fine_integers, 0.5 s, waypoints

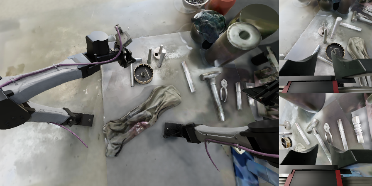R 237 -616 135, 67 13 -73, -29 -86 -41, 42. L 371 -1 168, 54 -73 -42, -79 -61 3, 51. Camera 72 -93 654, 20 6 -98, 10 -99 -4
23714,-61575,13500,-26022,6127,-9647,4219,37106,-119,16805,20707,-10000,12944,5063

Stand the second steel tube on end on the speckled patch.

21631,-67416,8792,-28767,1589,-11103,4140,37102,-118,16812,20703,-10000,12948,5042
